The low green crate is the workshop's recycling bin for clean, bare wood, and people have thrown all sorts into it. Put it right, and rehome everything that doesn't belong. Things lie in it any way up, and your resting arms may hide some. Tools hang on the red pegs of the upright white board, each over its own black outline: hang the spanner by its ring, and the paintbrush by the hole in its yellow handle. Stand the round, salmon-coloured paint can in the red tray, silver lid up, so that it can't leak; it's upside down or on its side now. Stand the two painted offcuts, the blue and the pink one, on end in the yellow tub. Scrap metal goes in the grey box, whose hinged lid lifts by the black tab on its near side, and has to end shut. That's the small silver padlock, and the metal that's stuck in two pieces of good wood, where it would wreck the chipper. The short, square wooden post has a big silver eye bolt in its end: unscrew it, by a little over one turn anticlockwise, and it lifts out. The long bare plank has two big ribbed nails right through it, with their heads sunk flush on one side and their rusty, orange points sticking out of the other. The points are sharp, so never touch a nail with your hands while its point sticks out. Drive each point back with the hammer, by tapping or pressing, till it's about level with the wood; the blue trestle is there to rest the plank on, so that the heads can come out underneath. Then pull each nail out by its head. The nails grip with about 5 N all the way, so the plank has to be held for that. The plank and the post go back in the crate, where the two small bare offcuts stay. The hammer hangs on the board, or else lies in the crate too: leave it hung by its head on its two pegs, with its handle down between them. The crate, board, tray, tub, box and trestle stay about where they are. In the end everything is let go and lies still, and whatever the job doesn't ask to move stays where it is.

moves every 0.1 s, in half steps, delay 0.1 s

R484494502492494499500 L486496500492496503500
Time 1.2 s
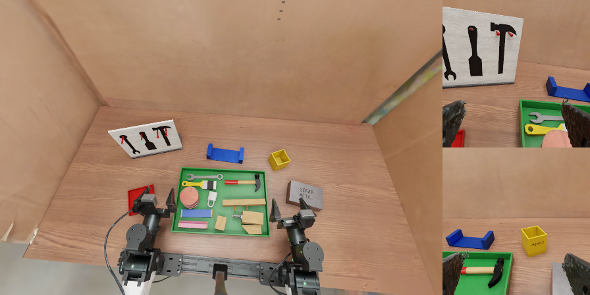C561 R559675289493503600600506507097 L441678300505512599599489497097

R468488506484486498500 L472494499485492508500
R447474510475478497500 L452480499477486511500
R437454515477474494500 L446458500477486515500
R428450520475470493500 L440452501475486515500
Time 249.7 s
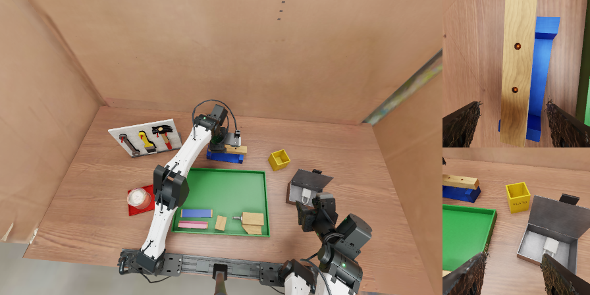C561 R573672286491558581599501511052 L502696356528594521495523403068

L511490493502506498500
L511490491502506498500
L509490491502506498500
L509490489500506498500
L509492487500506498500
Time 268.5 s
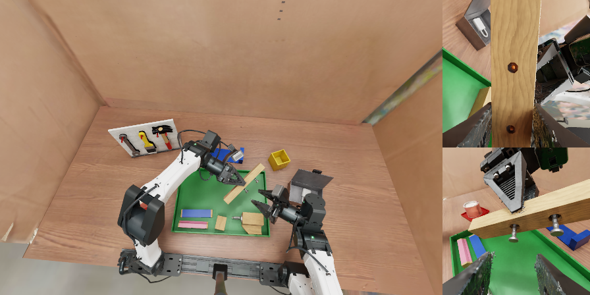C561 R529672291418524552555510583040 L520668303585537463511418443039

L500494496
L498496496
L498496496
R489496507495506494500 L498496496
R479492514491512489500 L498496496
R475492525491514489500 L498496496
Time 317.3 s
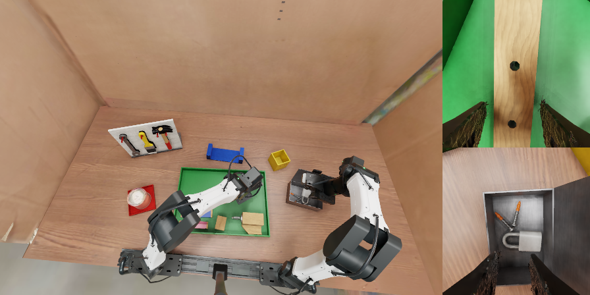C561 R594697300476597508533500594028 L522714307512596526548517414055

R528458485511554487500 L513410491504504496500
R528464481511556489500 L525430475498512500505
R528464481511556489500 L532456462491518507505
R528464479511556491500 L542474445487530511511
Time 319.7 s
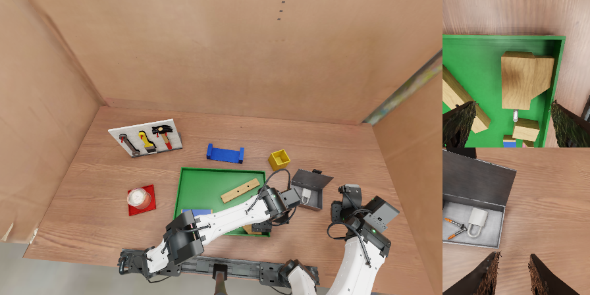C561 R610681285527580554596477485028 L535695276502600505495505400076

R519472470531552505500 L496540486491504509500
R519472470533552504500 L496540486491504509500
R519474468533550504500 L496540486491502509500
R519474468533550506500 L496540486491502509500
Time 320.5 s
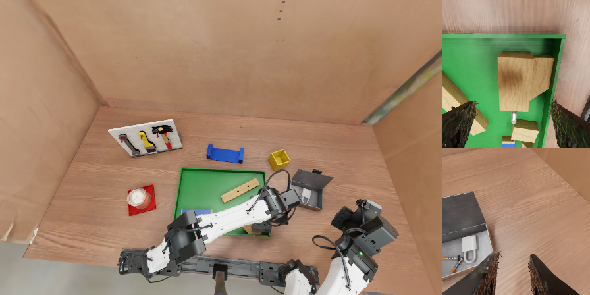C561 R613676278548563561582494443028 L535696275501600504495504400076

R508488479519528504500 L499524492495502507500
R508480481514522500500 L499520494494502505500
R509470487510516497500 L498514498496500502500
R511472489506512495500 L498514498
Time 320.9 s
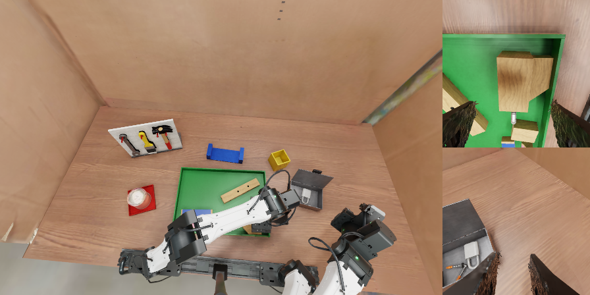C561 R613675277551560562577501436028 L535697275501600504494504400076

R511474491506510495500 L498514498
R509474491504510496500 L498514498
R507474493504510496500 L498514498
R507474493503508494500 L498514498
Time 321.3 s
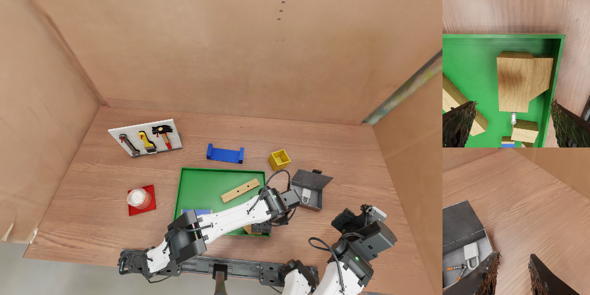C561 R614675276552560561576502435028 L535697275501600504494504400076

R509474493505508493500 L498514498
R508474495503508494500 L498514498
R508474495503508494500 L498514498
R508474495503508494500 L498514498
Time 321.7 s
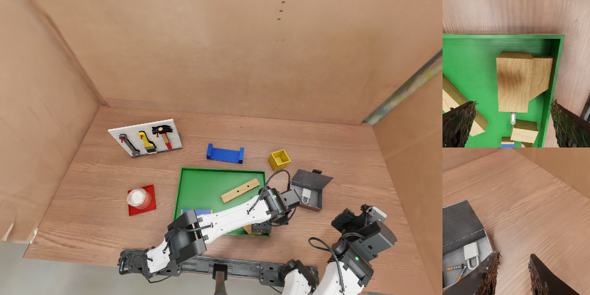C561 R614675276552560561575502434028 L535697275501600503494503400076

R509474495503508494500 L498514498
R508474495503508494500 L498510498
R508474495503508494500 L498506500
R509474493505508493500
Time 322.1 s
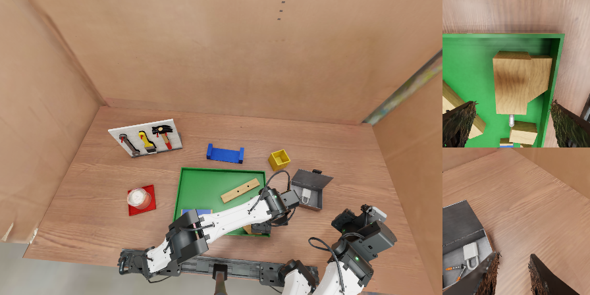C561 R614675276552560561575502434028 L535698274500600502494502400076

R509474493505508493500
R508474495503506494500
R506474495503506494500
R508474495503506494500
R508474495505506493500
R506474495505506493500
R508474495503506494500
R508476495503508494500
R508476495503508494500
R508476495503506494500
R508476495504506496500
R506476497504506496500
R508476497503506494500 L497518506
R508476495503506494500 L496536515500498502500
R508476495503506494500 L491550513
R508476497503506494500 L491552513
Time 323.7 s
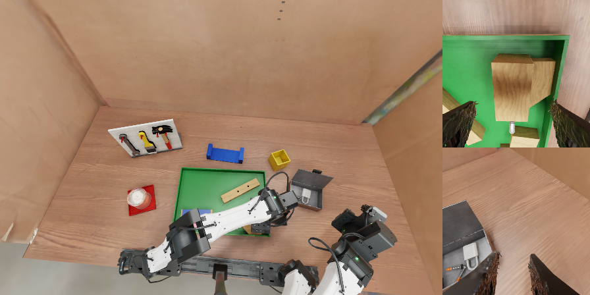C561 R614675276552560561575502434028 L535702275500600502494502400076

R508476495503506494500 L491536509
R508476495503506494500 L493528507
R508476497503506494500 L495522507
R508476495503506494500 L495522507
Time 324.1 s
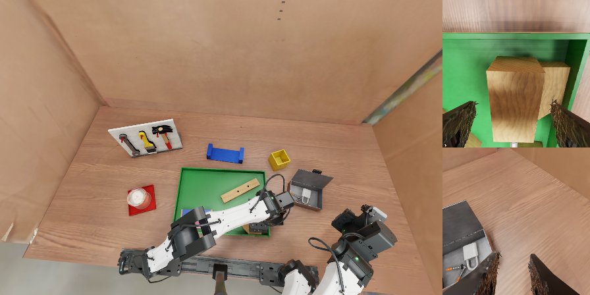C561 R614675276552560561575502434028 L534709276499600502494502400076

R508476495503506494500 L495516507
R506476497503506494500 L495514507502498504500
R508476495503506494500 L492514505
R508476495503506494500 L492514505
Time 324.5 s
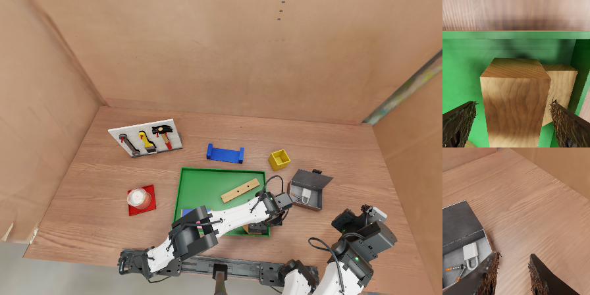C561 R614675276552560561575502434028 L534712275499600501494501400076

R506476497503506494500 L496504504
R508476497503506494500 L504494504502500500500
R508476495504506496500 L506490503
R508476495504506496500 L506490503
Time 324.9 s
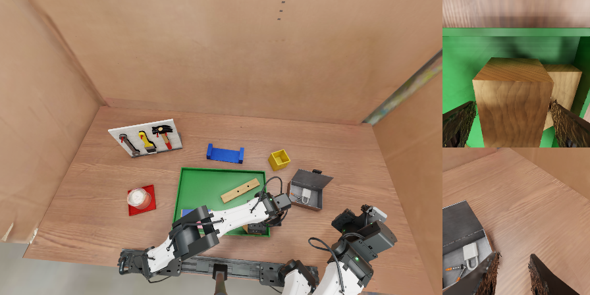C561 R614675276552560561575502434028 L533714275498600501494501400076

R506476497503506494500 L507490505
R508476495503506494500 L507490505
R508476495503506494500 L507490505
R506476497503506494500 L507490505
R508476495503506494500 L505490508
R508476495503506494500 L507488507
R506476497503506494500 L507490505
R506476497503506494500 L507490505
R508476495503506494500 L505492506
R508476495503506494500 L505492506
R506476497503506494500 L505492506
R506476497503506494500 L505492506
R508476497504506496500 L505492506
R508476495504506496500 L505492506
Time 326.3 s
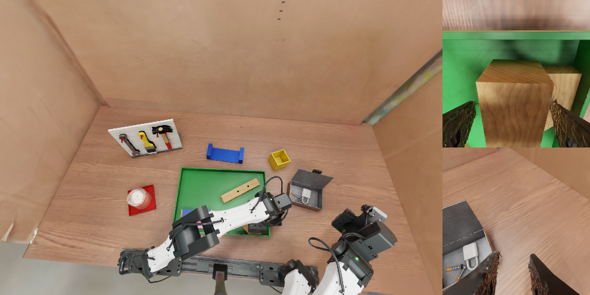C561 R614675276552560561575502434028 L534714275499600501494501400076

R508474497503506494500 L502494504
R508476497503506494500 L502494504
R508476495503506494500 L502494504
R506476497503506494500 L502494504
R506476497503506494500 L502494504
R508476497503506494500 L500496504
R508476495504506496500 L500496504
R508476495504506496500 L500496504
R506476497503506494500 L500496504
R508476495503506494500 L500492504
R508476495503506494500 L500490504
R506476497503506494500 L502490502502500498460
R508476497503506494500 L504492502502500498460
R508476495503506494500 L502492502502500498460
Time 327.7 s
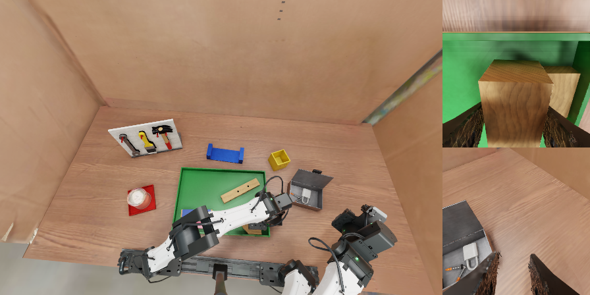C561 R614675276552560561575502434028 L534713275499600501494501400051

R506476495504506496500 L500492502502500498460
R506476497503506494500 L500492502502500500460
R508476497503506494500 L500492502502500500460
R508476495503506494500 L502492504
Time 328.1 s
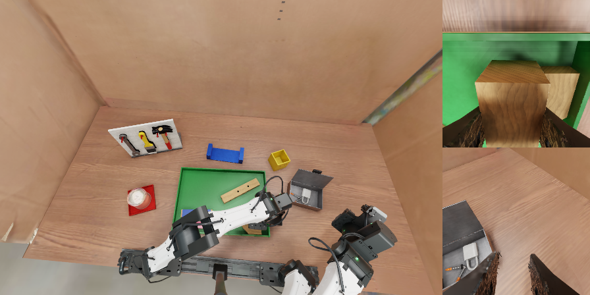C561 R614675276552560561575502434028 L534713275499600501494501400047

R508476497504506496500 L502492504
R506476497503506494500 L502492504
R506476497503506494500 L502492504
R508476495503506494500 L502492504
R508476495504506496500 L502492504
R506476497504506496500 L502492502
R506476497503506494500 L502492502
R508476495503506494500 L502492502
R508476495503506494500 L502492504
R506476497503506494500 L502492504
R506476497503506494500 L502492502
R506476497504506496500 L504492502
R508476495504506496500 L502492502
R508476495503506494500 L502492502
R506476497503506494500 L502492502
R508476495503506494500 L502492502
R508476495503506494500 L502492502
R506476497503506494500 L502492504
R506476497503506494500 L502492502
R506476497503506494500 L502492502
R508476495504506496500 L502494502
R508476495504506496500 L502494502
R506476497503506494500 L502492502
R508476495503506494500 L502494502
R508476495503506494500 L504464502502498496490
R506476497503506494500 L504432504501498494490
R508476497503506494500 L509434505503498492490
R508476495503506494500 L512420503503498488490
R506476497504506496500 L508404499501496490490
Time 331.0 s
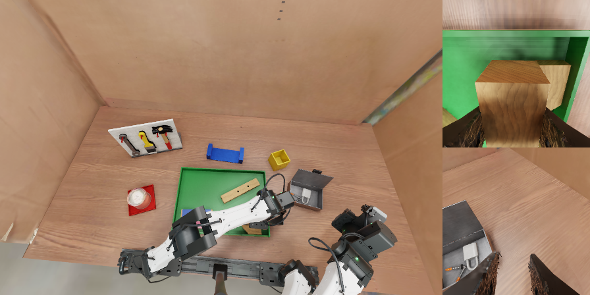C561 R614675276552560561575502434028 L534708276497600501494501400047

R506476497503506494500 L508414501503496488490
R508476497503506494500 L519420508504488479490
R508476495504506496500 L513430511500480480490
R508476495503506494500 L518446516497468476490
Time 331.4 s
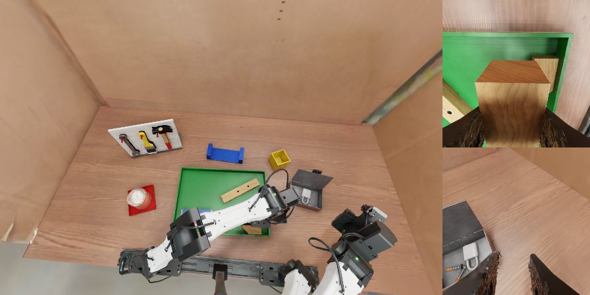C561 R614675276552560561575502434028 L535699276499600502496502400047

R506476497503506494500 L521460526495460470490
R508476497503506494500 L521466530492452467490
R508476495503506494500 L511472525489450469490
R506476497504506496500 L504476518485450472490
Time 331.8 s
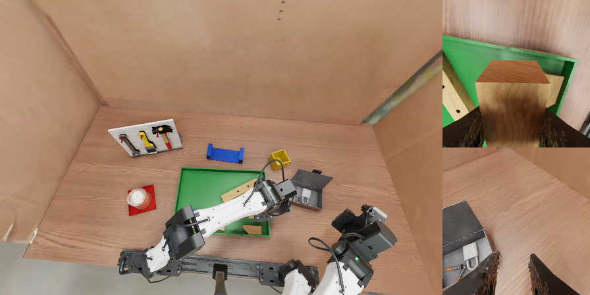C561 R614675276552560561575502434028 L538695282512599503515501401047

R506476497504506496500 L504476518483450472490
R495460511514508496500 L504474518481450472490
R483446526524510499500 L504472520481450470490
R462446540535510508500 L504470520481452470490
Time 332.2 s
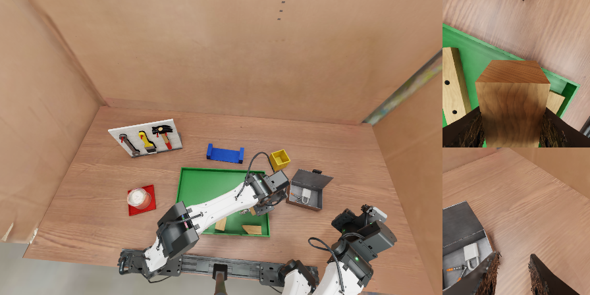C561 R613675277552559562575503434028 L540694288524597503538493408047

R449452548542510517500 L502468518481452470490
R441460545543510527506 L500466520478452468490
R436472541542510536506 L498464520476454468490
R432478538541508540506 L496462521476454468490
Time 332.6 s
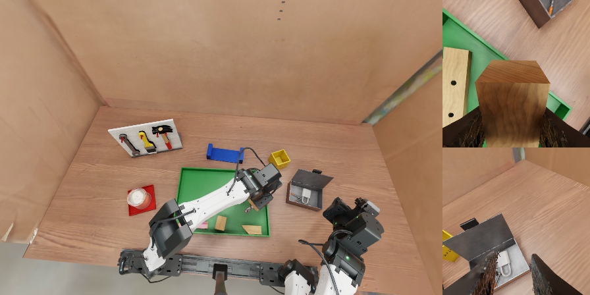C561 R603669286545552573575522438032 L541692294536593504558481420047

R432478536541508542500 L498462520476456466490
R431476530537508544500 L496460519474456467490
R430476526535508546500 L494460517472458465490
R432476522534506549505 L492458517472458465490
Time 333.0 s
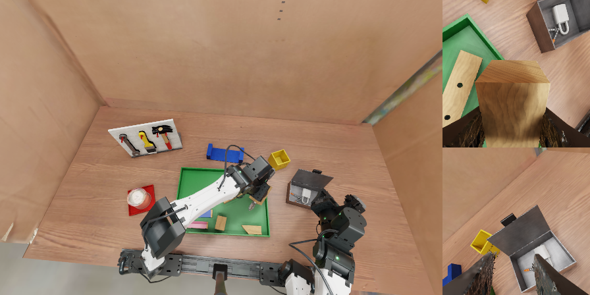C561 R590667293532546583570548446036 L541689301548587507570466438047

R432478518532506549505 L490456517472460465490
R431478514528504551505 L488454515472462463490
R431478510526504551500 L488454515472462463490
R432478506524504554500 L483452514470464463490
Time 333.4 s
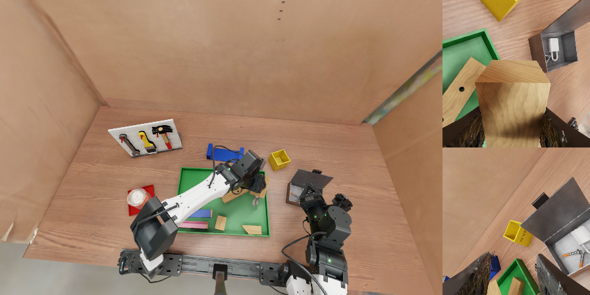C561 R577665296517541590557570457042 L539686308560579511575449458047

R434478503522504554500 L483452514468466461490
R436478499518502554505 L479450514467468459490
R435478497516502555505 L477450513467468459490
R437478493514500555500 L475448507467470459490
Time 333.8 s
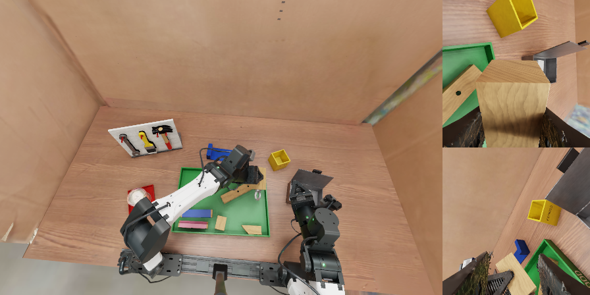C561 R563663297502536593539586466046 L536681314570569516571433480047

R439480491510500555500 L474446505465472460490
R440480487508500557500 L470446503465474458490
R440480487506498558500 L468446504465476458490
R444480482504498556500 L464448500465478458490
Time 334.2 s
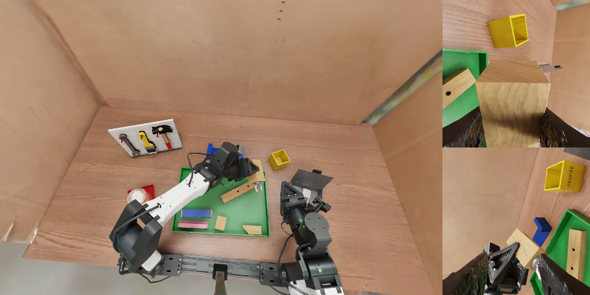C561 R551661296487530594516595472047 L531676320579557521558419501047

R443478480502498556500 L462446498465480458490
R445480478500498556500 L459448492463484458490
R451480479498498555500 L461448490465486458490
R474484487496502541500 L474460483472492467490
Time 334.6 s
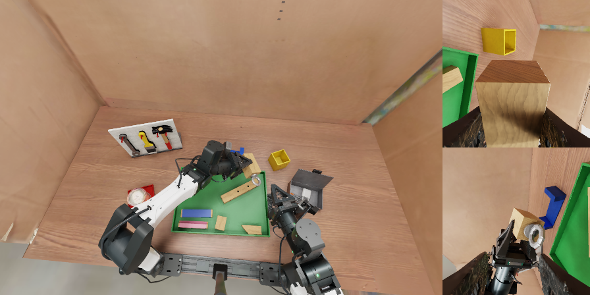C561 R539659293472525593493596472047 L524670324586544527540411520047

R478486498498504532500 L478470480477496474490
R475488507499502528500 L482476480480498480490
R477494509498502522500 L480476482484498484490
R485506512494504515500 L486476483491500487490
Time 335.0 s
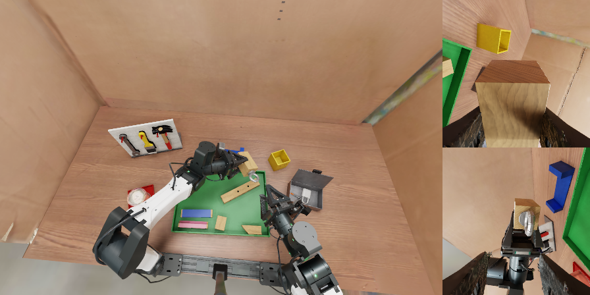C561 R534657292465521591478593470047 L521668324588538528529410533047

R492506515495506511500 L492476483497504488490
R494504515497506506500 L496478482499506490490
R497504512498506504500 L496482482501506492490
R499504506498504502500 L496488482499504494490
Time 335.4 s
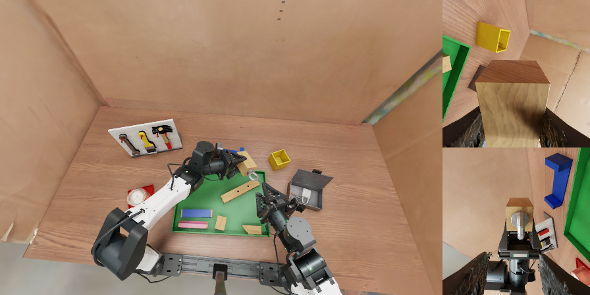C561 R531659294464522590474591467047 L520668324589537528526411536047

R500506502500502500500 L494494485498504496490
R500506500498500498500 L494500487
R500504500 L494500487498504498490
L494500487
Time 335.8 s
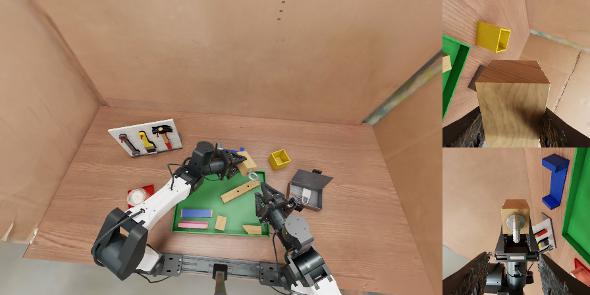C561 R531660295463524590474590466047 L520668324589537527526411537047

L494498487
R502496500 L497496488
R502496500 L497496488
R502496500 L497496488
R500496500 L497496488
L497496488
R502496500 L497496488
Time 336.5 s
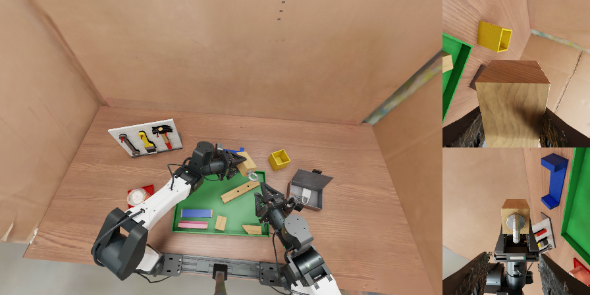C561 R531661295463524590475590465047 L520668324589538527527411537047

R504496500 L497492490
R504496500 L497488494
R502496500 L497488494
R502496500 L498488496
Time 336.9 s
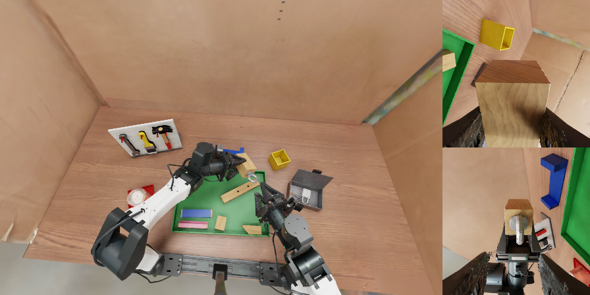C561 R531661295463524590475590465047 L520669323589538526527412538047

R504496500 L500488496
R502496500 L500486496
R502496500 L500486496
R504496500 L500486496
R502496500 L500486496
R502496500 L500486496
R504496500 L500488496
R504496500 L500494498
R502496500
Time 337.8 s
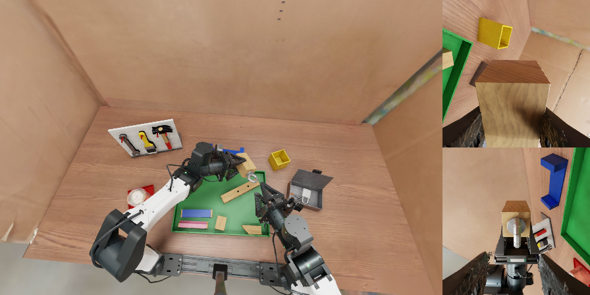C561 R531661295463524590475590465047 L519668323589537526526411537047

R502496500
R504496500
R504496500
R504496500
R500496514504504498500
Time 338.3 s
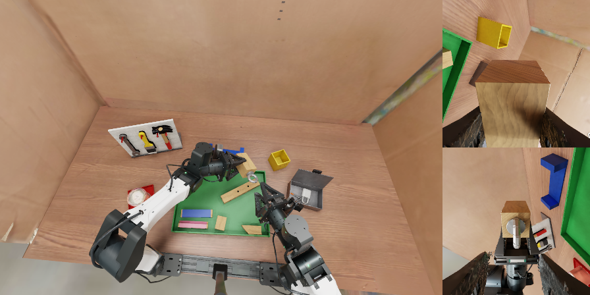C561 R531661295463524590475590465047 L519668323589537525526411537047

R495498527506504495500
R488504540506502495500
R485510542505502493500
R491508529504502496500
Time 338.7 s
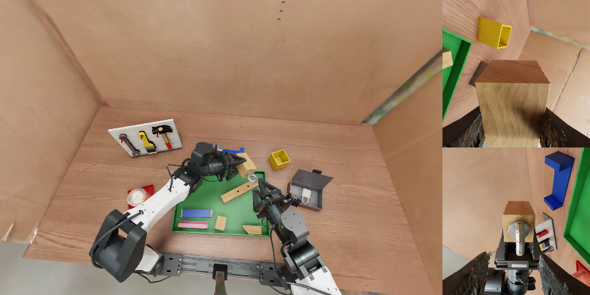C561 R529661300463523590475591467047 L519668323590537525526411537047

R493502527
R493492525506502497500
R491486527508502499500
R494480519508502499500
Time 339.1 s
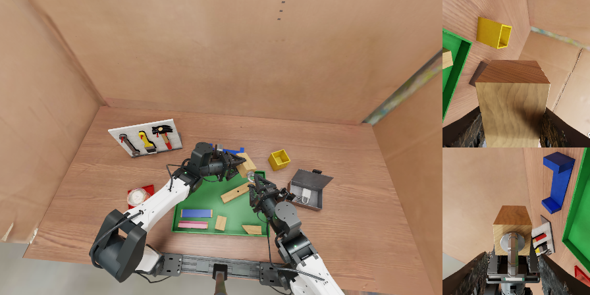C561 R527665304463525590477591466047 L519668323590537525526411537047

R498482516506504499500
R496480517506504499500
R496480517506504501500
R497480512506502501500
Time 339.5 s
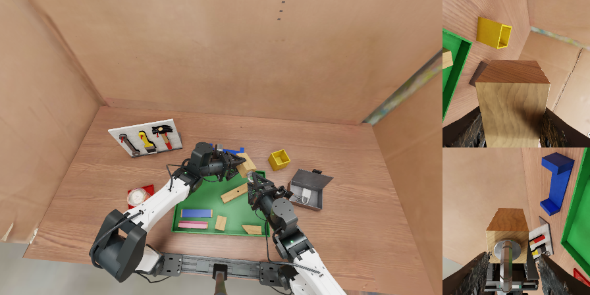C561 R526667306463526589478591465047 L519668323590537525526411537047

R499480506504502502500
R498484502
R498482502
R500482502
R500482502
R500482502
R500482502
R500482502
R500482502
R500484502
R500484502
R500484502
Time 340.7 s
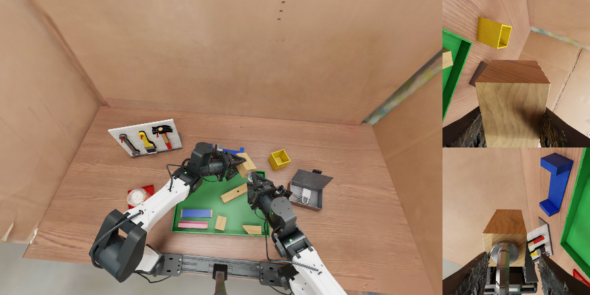C561 R525667307463526589478591464047 L519668323590537525526411537047

R500484502
R500484502
R498484502
R498484502
R500484502
R500484504
R500484504
R500484502
R500486502
R500486502
R500486502
R500486502
R500486502
R500486502
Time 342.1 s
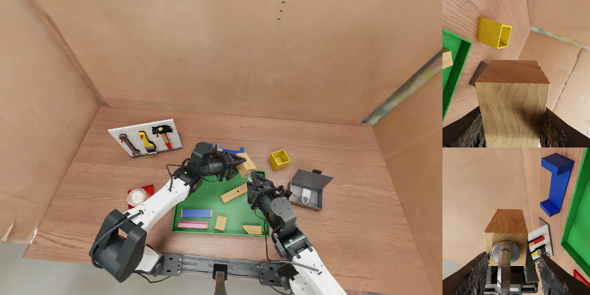C561 R525667307464526590478591465047 L519668323590537525526411537047

R500490502
R500496502
hold
hold
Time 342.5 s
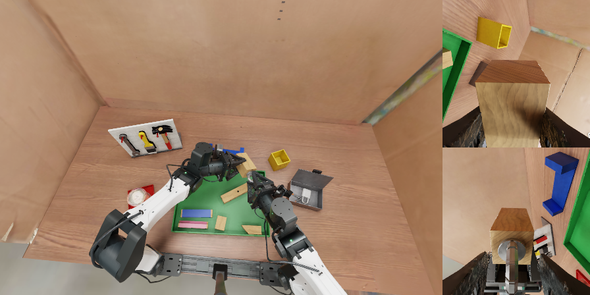C561 R525665307464524590478591466047 L519668323590537525526411537047

hold
hold
R500496502
R500492502500500504500
R500494502
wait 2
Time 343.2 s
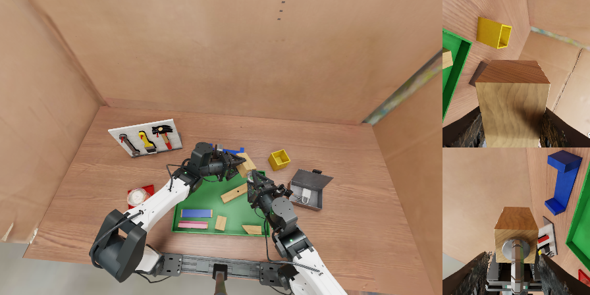C561 R525664307464523590477592467047 L519668323590537525526411537047

hold
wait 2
R500500500500500500460
R500500500500500500460
R500500500500500500475
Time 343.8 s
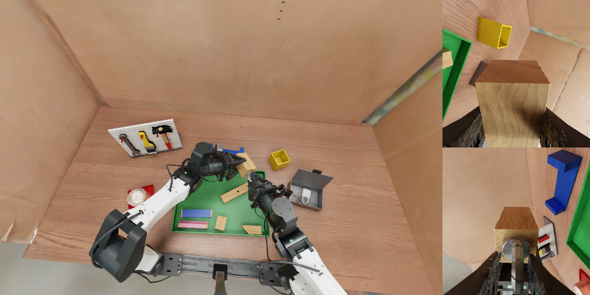C561 R525664307464523590476591467017 L519668323590536526526411537047

R502500500500500500490
R500500500500500500491
R500500500500500500491
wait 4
R500500500517490458491
R500500500533478418491
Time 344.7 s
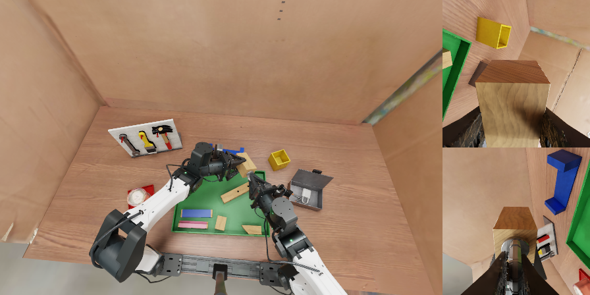C561 R525664307464523590478592467010 L519668323590536526526411537047

R502500500547470384491
R500500500555466365491
R498500500559462357491
R500500500560462352491
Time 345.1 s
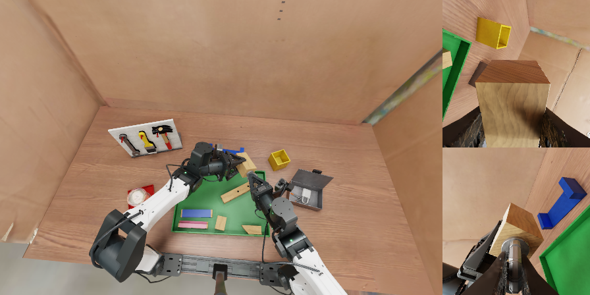C561 R525665307463524590529595487010 L519667323590536526526411537047

R500498500562460350491
R500498500562460350491
R500498500562460350491
R500498500562460350491
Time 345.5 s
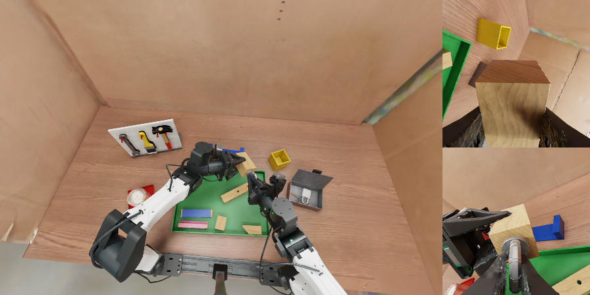C561 R525665307462525589583552521010 L519667323590536526525411537047

R498496500562458350491
R498496500562458350491
R498496500562458350491
R496496500562458352491
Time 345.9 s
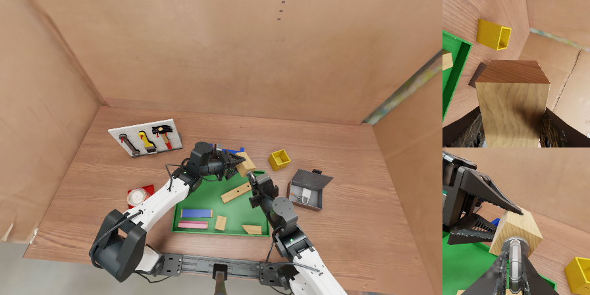C561 R526666307462526589587478544010 L519668323589537526526411537047

R496494500562458352491
R494496499562458352491
R494496499562458350491
R496496498562458350491 L502498496
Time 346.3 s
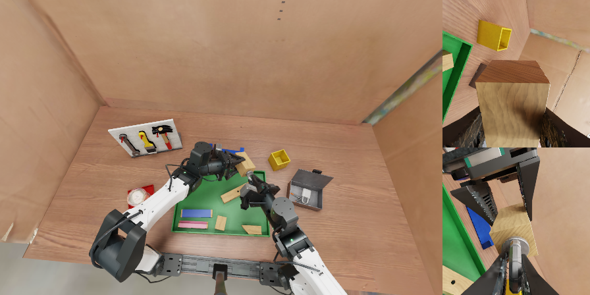C561 R527666307463527589539418541010 L518668324589537527526411537047

R498498500560458350491 L504498496
R498498500560460350491 L504498496
R497496494544470390491 L504498496
R501496488526480431491 L504498496
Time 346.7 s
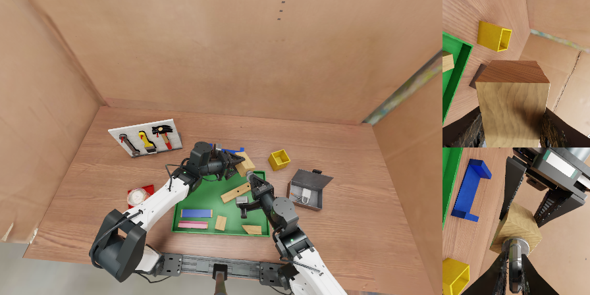C561 R527665308464527589469406515010 L518668324589537527526411537047

R503496488514490464491 L504498496
R501498492506494481540
R500500496503496490540
R500500496501498494540
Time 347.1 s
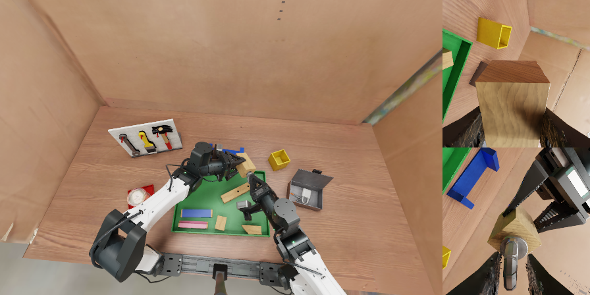C561 R527664307464527590449414506036 L519668323590537525526411537047

R500502498500498496518
R498502498500498498510
R498504498
R498504498
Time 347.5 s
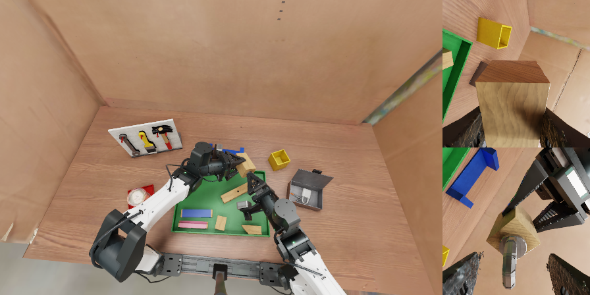C561 R527664307464526590449414505065 L519668323590537525526411537047

R500504498
R500504498
R498504498482508538500
R498504496466518578500
R498504496452528612500
R498504496446532631500
